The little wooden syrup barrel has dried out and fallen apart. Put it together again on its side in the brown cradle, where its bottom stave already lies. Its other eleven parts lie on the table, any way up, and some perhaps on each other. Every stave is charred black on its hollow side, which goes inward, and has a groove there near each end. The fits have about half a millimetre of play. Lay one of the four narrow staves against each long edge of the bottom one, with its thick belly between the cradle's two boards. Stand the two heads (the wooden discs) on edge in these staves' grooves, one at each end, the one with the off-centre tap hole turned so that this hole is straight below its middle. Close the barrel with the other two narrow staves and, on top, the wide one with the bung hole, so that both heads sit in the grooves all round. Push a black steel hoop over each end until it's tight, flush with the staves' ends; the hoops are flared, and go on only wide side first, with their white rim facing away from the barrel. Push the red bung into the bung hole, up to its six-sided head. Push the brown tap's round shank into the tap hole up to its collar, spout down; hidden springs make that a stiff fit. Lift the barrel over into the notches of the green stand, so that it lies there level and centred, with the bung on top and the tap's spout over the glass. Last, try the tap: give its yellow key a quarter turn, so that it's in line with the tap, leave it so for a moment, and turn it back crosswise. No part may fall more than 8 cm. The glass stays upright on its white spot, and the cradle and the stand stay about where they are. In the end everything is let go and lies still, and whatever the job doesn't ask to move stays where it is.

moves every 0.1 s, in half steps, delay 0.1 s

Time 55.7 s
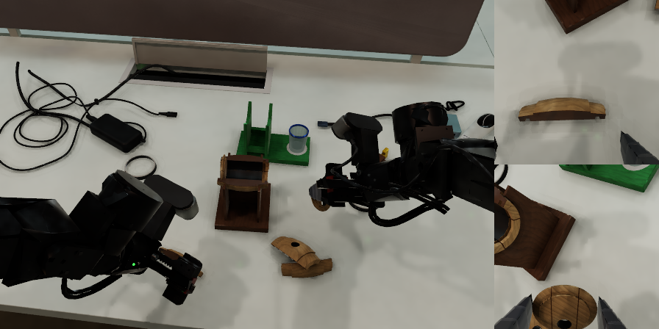C546 R528631359439566544579550535046 L473646333529584546584500446087

R467452511538478525500
R467452511538476523490
R467452511538476523504
R467456509538474521500
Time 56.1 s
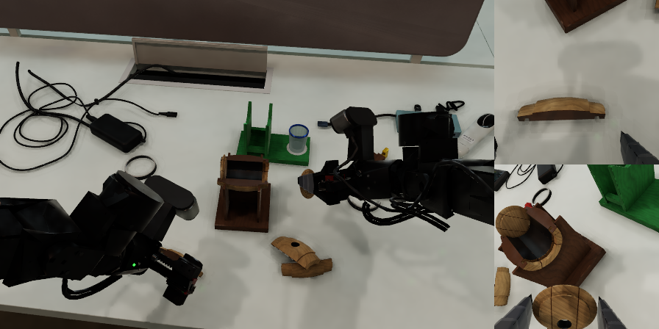C546 R524627360427549547568552552046 L473646333529584546584500446087

R466458507538474521500
R466458505538474519490
R468458505538474517490
R468462505537472515504
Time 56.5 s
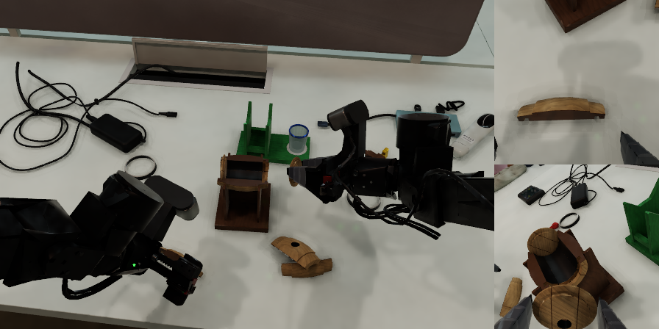C546 R519622362415530544553546571046 L473646333529584546584500446087

R468466505537472515500
R468470503539472513500
R468472503539470513500
R470474502539470511490
